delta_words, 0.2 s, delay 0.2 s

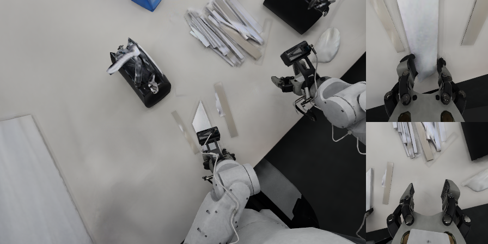R 317 738 204, -30 79 53, 87 0 50, 73. L 113 841 -62, -7 97 22, 95 0 31, 51. Camera 853, 0 100 7, 100 0 0

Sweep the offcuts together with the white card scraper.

R right 0 close 1 L right 21 away 10 cw 2 close 2
